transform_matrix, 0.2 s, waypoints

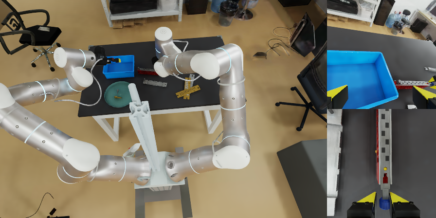R 695 -95 50, 13 0 -99, 97 -22 13, 15. L 696 251 184, 54 -51 -67, -35 -86 38, 85. Camera -173 -29 1036, 48 -3 -88, -9 -100 -2
right matrix: 0.217 0.967 0.131 0.695 0.976 -0.219 0.002 -0.095 0.030 0.127 -0.991 0.050; gripper: 0.015
left matrix: 0.768 -0.346 0.538 0.696 -0.028 -0.859 -0.512 0.251 0.639 0.378 -0.669 0.184; gripper: 0.085

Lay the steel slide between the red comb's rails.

right matrix: 0.217 0.967 0.131 0.695 0.976 -0.217 -0.014 -0.096 0.015 0.131 -0.991 0.051; gripper: 0.000
